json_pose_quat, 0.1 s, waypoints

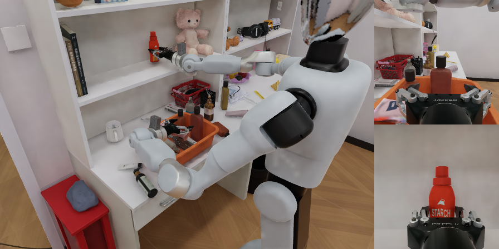R 923 -253 425, 99 -9 7, -8 -100 -1, 57. L 549 -82 158, 3 -98 -18, -100 -3 0, 102. Camera -159 778 835, 54 -66 -53, -78 -63 0
{"right": {"position": [0.923, -0.253, 0.425], "rotation": [0.028, 0.681, -0.032, 0.731], "gripper": 0.057}, "left": {"position": [0.549, -0.082, 0.158], "rotation": [0.448, 0.549, -0.535, 0.460], "gripper": 0.102}}

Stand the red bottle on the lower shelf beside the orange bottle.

{"right": {"position": [0.928, -0.251, 0.420], "rotation": [0.027, 0.679, -0.031, 0.733], "gripper": 0.034}, "left": {"position": [0.548, -0.083, 0.158], "rotation": [0.448, 0.549, -0.534, 0.460]}}
